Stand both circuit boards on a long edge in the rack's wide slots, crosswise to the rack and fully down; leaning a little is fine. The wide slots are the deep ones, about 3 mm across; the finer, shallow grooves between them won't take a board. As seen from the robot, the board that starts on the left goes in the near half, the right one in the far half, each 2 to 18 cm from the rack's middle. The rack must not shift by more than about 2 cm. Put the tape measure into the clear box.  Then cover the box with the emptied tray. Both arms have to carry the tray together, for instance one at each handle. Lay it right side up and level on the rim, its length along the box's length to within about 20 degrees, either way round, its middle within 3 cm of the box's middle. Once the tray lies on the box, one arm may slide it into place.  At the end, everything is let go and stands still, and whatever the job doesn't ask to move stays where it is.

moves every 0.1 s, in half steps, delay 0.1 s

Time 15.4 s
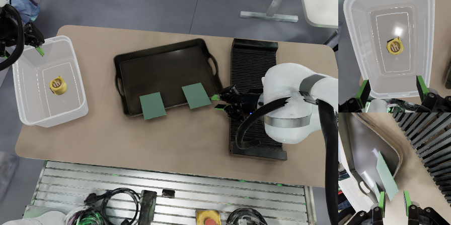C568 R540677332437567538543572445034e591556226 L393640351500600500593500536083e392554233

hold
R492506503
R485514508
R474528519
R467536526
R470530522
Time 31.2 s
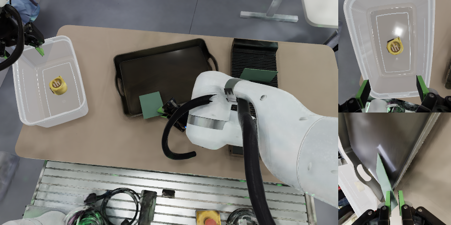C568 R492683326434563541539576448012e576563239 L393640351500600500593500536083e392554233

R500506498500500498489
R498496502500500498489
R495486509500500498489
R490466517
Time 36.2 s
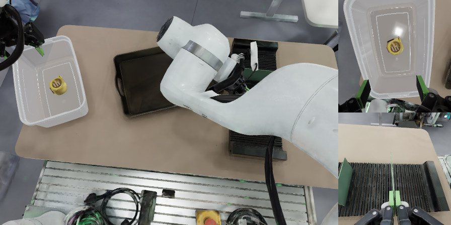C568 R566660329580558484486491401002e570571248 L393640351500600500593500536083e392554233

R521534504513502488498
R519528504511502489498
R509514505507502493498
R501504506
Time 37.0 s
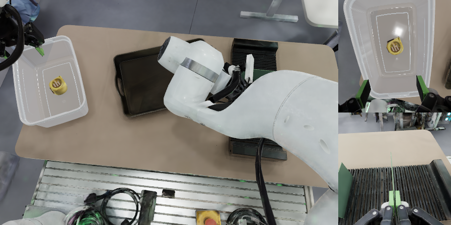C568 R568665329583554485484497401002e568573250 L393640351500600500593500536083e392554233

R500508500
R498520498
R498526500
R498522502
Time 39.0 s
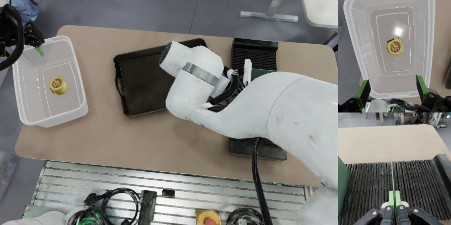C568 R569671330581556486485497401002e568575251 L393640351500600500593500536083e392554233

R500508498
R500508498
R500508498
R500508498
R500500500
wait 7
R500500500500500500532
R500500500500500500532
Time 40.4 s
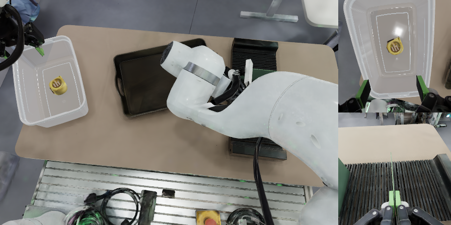C568 R569671330581556486485497401005e568574251 L393640351500600500593500536083e392554233

R500500500500500500529
R500500500500500500521
R486486502500500500513
R474472503
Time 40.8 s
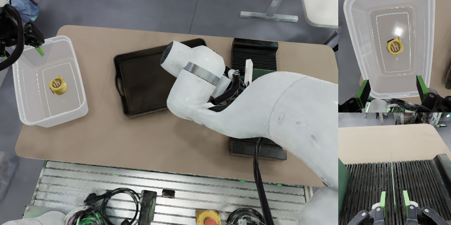C568 R568671330581557486485497401034e568574250 L393640351500600500593500536083e392554232

R456454505495496511500 L517502492500510502500
R449450508488492521500 L532506482503518506500
R457452507484486538500 L555512468505526509492
R464462506483482548500 L562514461507534511492
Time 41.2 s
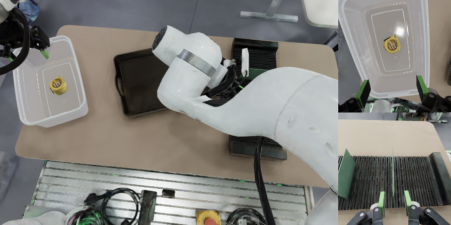C568 R558661332572568486493488401034e570571247 L399641348496600502597503524081e393554229

R470478503486480556500 L575518453510542515487
R468486498488480556500 L583518452510546517493
R465498494494482555500 L589520448510546517488
R463502492496482557500 L587518450510546515493
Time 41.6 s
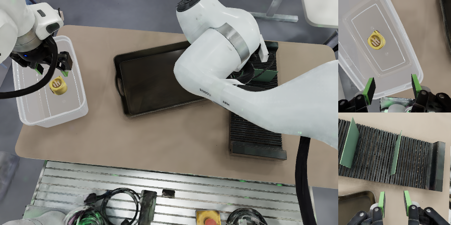C568 R550656333540591488514481403034e580563239 L417645338487599510599514490066e392554219

R462512488503482558500 L585520450510548515487
R460518486509484559500 L587520448510548517493
R458528481517486556495 L587520450510548517488
R456530481520488554495 L587518452510548515493
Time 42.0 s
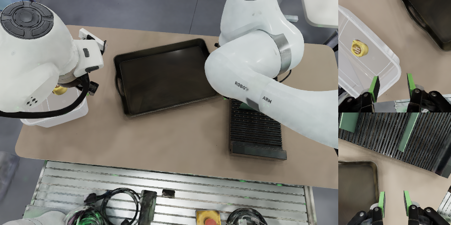C568 R542659331499600497532497405033e588557228 L436648327481595523586527457053e391555212

R456534481526492549495 L585518450510546515486
R456532483527496545500 L585518450510546515491
R458532485530498537500 L587518450510548517486
R458530487532498533500 L587518452508548515493
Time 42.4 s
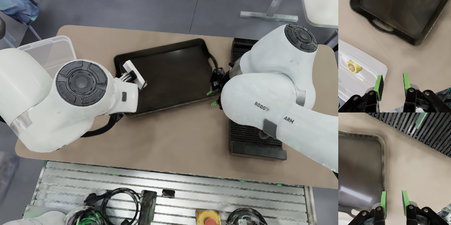C568 R532665328467593516532526409028e591554219 L456652317481591536561540432039e392555210

R461530490533502524500 L584530460508546515487
R465528494531504521500 L581542471510546515494
R464528500526504513500 L553572502508538513492
R467532510523504511500 L525590527505528509500
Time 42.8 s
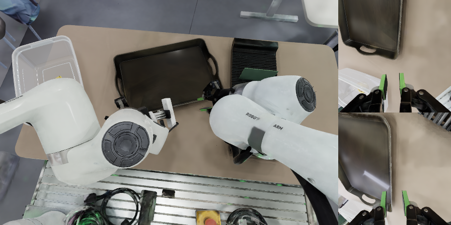C568 R525670326455582535525550417028e588554219 L472661310485587547530550419025e396555214

R472536515519504508500 L499584548502516504500
R470532518517504506500 L497568543504508500500
R474532521513502505500 L495542529504504502500
R478530521508502501500 L496536521502504502500
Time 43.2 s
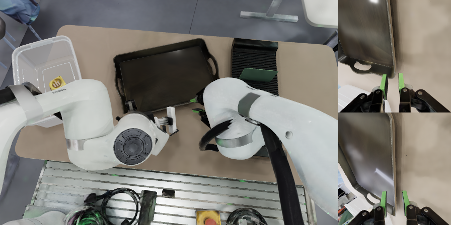C568 R519678330452575546520560423028e582557227 L471677319486586549522551417023e403554226

R489516513 L501518512
R496504504 L501504506
hold
hold
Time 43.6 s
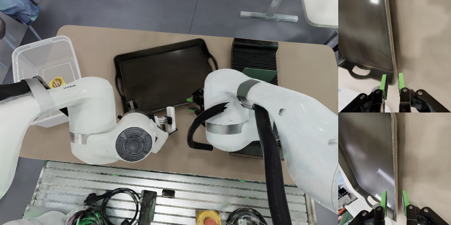C568 R518679331453575547520561423028e580559230 L471678320487586550522551417023e405555229

hold
hold
R494508505 L498508504
R489514509 L497518508
R482530518 L496534519
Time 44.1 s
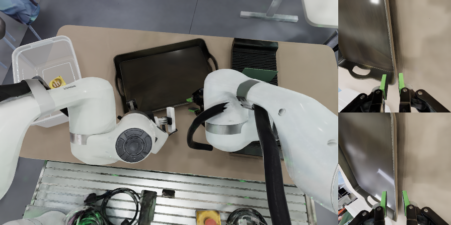C568 R518680331453575547520561423028e579560232 L470680320486586550521552417023e405555231

R477538525 L497542527
R480532522 L499534526
R484520518 L500524518502502498500
R493506509502502502472 L501510508502502500476
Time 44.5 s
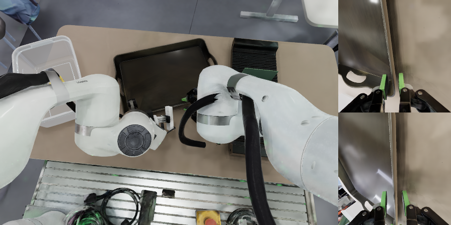C568 R514686335453575547520561423028e575563237 L470687325487586550521552417023e408556238

R496502504502502500472 L500506502500500500476
R500502502502500500475 L500502502500500500479
R498500502500500500484 L500500502500500500488
R498502502500500500493
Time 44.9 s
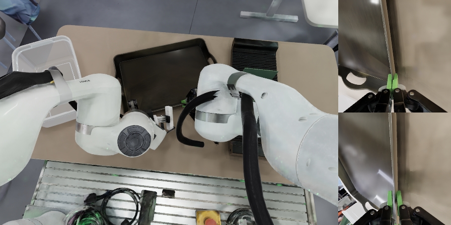C568 R514687335453574547520561423005e574563238 L469687325487585550521552417003e408556239

hold
R498488502 L502490500
R498476502 L502478500
R500456502504500502496 L502458500502500500497
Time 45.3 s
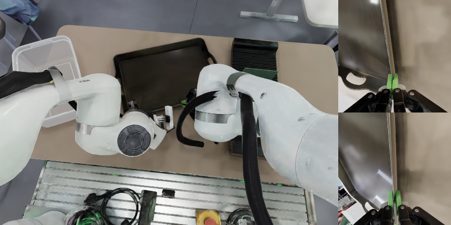C568 R514685336453575548520561423005e575563237 L469686325487585550521552417003e407556237

R500446498 L502448498504500500497
R500454496 L502456496
R498464496502500500496 L500466496502500500497
R498482498 L500484498
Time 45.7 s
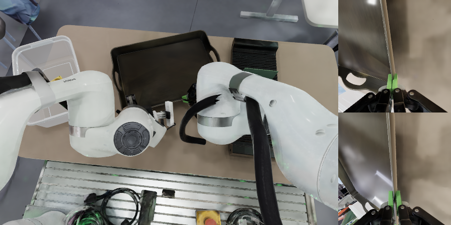C568 R514676336453573549519563425005e578560233 L469677325487584552521554418003e405555231

R500492498 L500494498
hold
hold
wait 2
R500482500 L502482500
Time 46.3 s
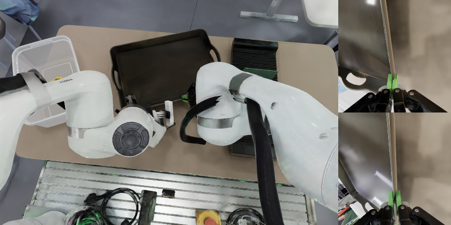C568 R514676336453573550519563425005e579559231 L469676325487584553521554419003e404554229

R500464500 L502466500
R498440498 L500440498
R498430496 L500430496
R496418496498498500496 L498420496
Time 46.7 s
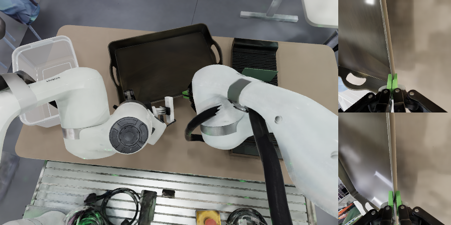C568 R513665336453572550519564426005e582557226 L469665325487584553521554419003e401554223

R494414499 L496414496
R462428502498488500496 L468428488498490500497
R434444507498480500496 L445444478498480500497
R409476514498476500496 L425476474500476502497
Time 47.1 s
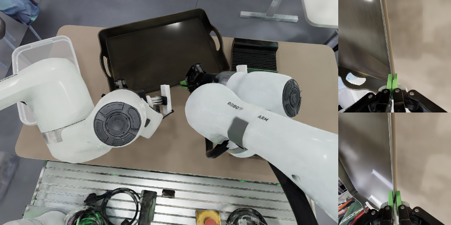C568 R504649337448573544527564428005e584556222 L461649322481584551529554421003e394555211

R401494517498474500496 L421494475500474500497
R397506518500474500496 L420506473500472500497
R397500518500472502496 L423500475500472500497
R401496517500472502496 L427496476502472500497
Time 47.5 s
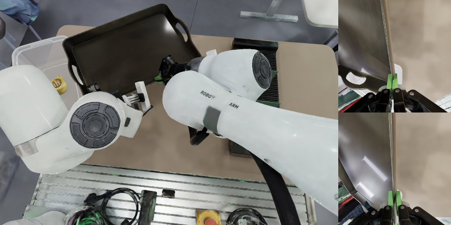C568 R486649340441573535539564434005e579559230 L446650317472584546543554427003e390557202

R399500516498472500496 L429500474500472500497
R399502516498472500496 L431502478500472500497
R401504515500472500496 L435504477500472500497
R405504515500472500496 L439504479502472500497
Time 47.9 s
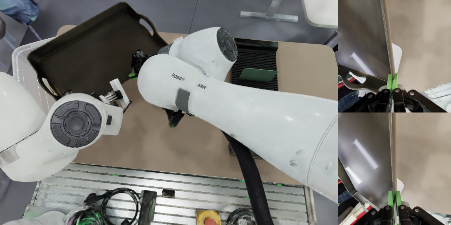C568 R466650342434573521553564444005e572566240 L432650312463584539557554438003e387560195

R405504515500472500496 L441504481502472500497
R407504515498472500496 L446504482500472500497
R407506515498470500496 L448504484500470500497
R409506514498470500496 L450504486500470500497
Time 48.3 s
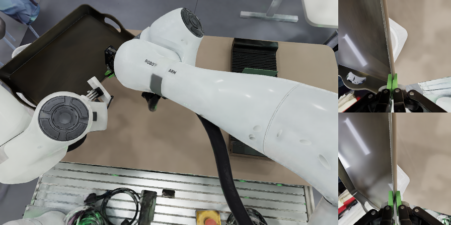C568 R447651344432573506564564456005e563578251 L420651308456584530569554452003e387562191

R407506513500472500496 L450504488502472500497
R411510510500474500496 L452508489502472500497
R419512509498476498496 L456512489500474500497
R449510508498486498496 L475506497500484500497
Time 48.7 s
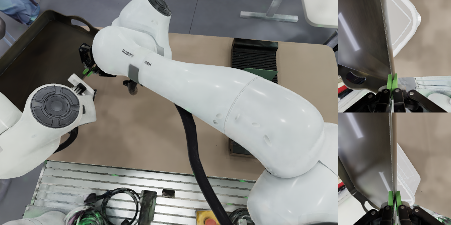C568 R429653346432572492571564470005e554596260 L410653305450584521578554467003e389562190

R479514506498494498496 L492512501
R492522503500498496496 L500522502500498498497
R496526500 L500526500
R496522502 L498520500
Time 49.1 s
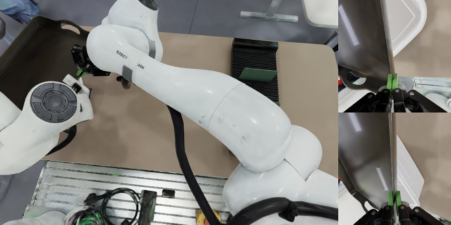C568 R426657347433574489573562472005e549608263 L409657305451585519579553469003e390561191

R498508502 L498506502
hold
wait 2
R498506500 L498504502
R498510500 L500508500
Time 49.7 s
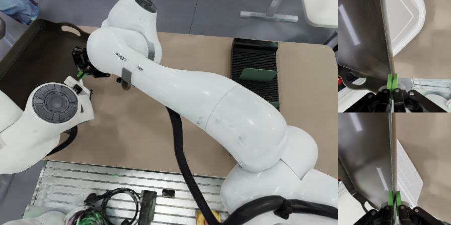C568 R426658347433574489573562472005e549609264 L409659305451585519579553469003e391561192

R498512500 L500510500
R498510500 L500510502
R500510500 L500508502
R500510500 L500508500
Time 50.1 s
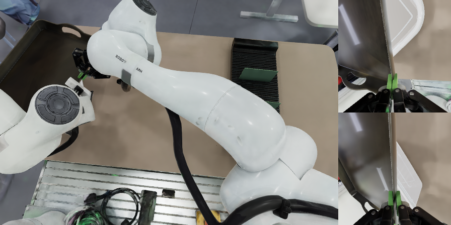C568 R426660347433574489573562472005e548609264 L409660305451585519579553469003e391561193

R500508500 L500506500
R500510500 L500508500
R500510500 L500508500
R500500500 L500500500
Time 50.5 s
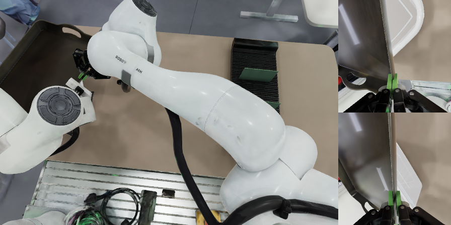C568 R426660347433574490573562472005e548609264 L409661305451585519579553469003e391560193

hold
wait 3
R500502500500500500522
R500502500500500500522
R500502500500500500520
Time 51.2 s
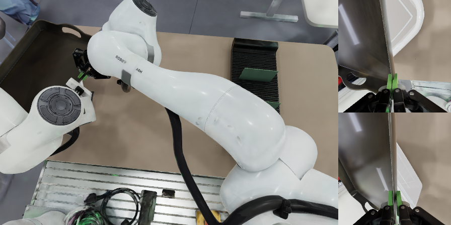C568 R426660347433574490573563472014e549609264 L409661305451585519579553469003e391560193

R500504498500500500512
R510492499500500500506
R522478501
R539458504500498500507
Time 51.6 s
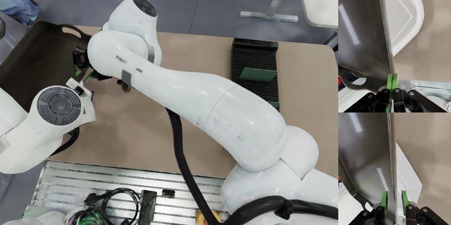C568 R427658348433574490573563472029e550606263 L409661305451585519579553469003e391560193

R545452503
R560450497498500500512 L500498500
R570450492500500500508 L500496500498500498497
R590462474500498500517 L506498501498494498497
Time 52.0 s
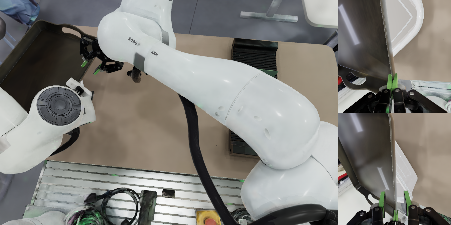C568 R439647348433574490573562472041e558592261 L409661305451585519579552469003e392560194

R598476459500500500510 L513498505498488496497
R607490446500500500519 L526498513498480498497
R606488444500500500511 L532498516498476500497
R606488444500500500520 L539498522500474500497
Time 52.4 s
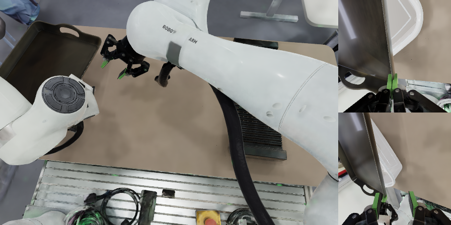C568 R463642337434574489574562472061e573571248 L414661307450586510584551480003e395557202

R607490448500500502512 L539498524500472500497
R597492449500500502518 L537498526500472500497
R589490454500500502511 L537496528500472502497
R566492464500500500512 L538496530500474500497
